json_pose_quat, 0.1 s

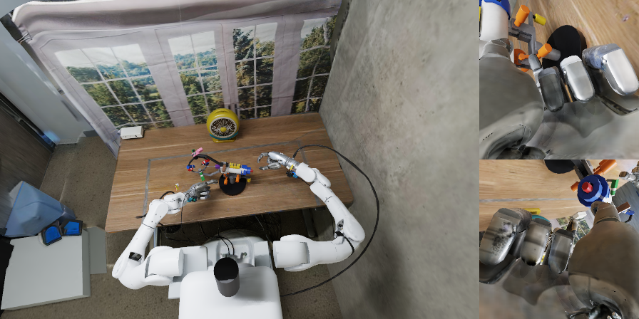R 537 -184 233, -5 77 -63, -100 -8 -1, 29, tips -37 -146 238, -35 -184 238, -11 -149 138, 8 -150 135, 27 -154 126. L 486 63 165, 18 -98 2, 30 4 -95, 27, tips -54 148 233, -51 183 232, -27 152 133, -6 155 129, 17 164 122. Camera -182 -35 1406, 55 -3 -84, -7 -100 -1
{"right": {"position": [0.537, -0.184, 0.233], "rotation": [0.294, -0.665, 0.612, 0.311], "gripper": 0.029, "thumb": [-0.037, -0.146, 0.238], "index": [-0.035, -0.184, 0.238], "middle": [-0.011, -0.149, 0.138], "ring": [0.008, -0.150, 0.135], "little": [0.027, -0.154, 0.126]}, "left": {"position": [0.486, 0.063, 0.165], "rotation": [0.174, 0.044, 0.699, -0.692], "gripper": 0.027, "thumb": [-0.054, 0.148, 0.233], "index": [-0.051, 0.183, 0.232], "middle": [-0.027, 0.152, 0.133], "ring": [-0.006, 0.155, 0.129], "little": [0.017, 0.164, 0.122]}}

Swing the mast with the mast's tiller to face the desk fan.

{"right": {"position": [0.532, -0.192, 0.196], "rotation": [0.318, -0.631, 0.634, 0.313], "gripper": 0.032, "index": [-0.035, -0.183, 0.238]}, "left": {"position": [0.483, 0.060, 0.188], "rotation": [0.195, 0.090, 0.695, -0.686], "gripper": 0.030, "thumb": [-0.053, 0.149, 0.232]}}
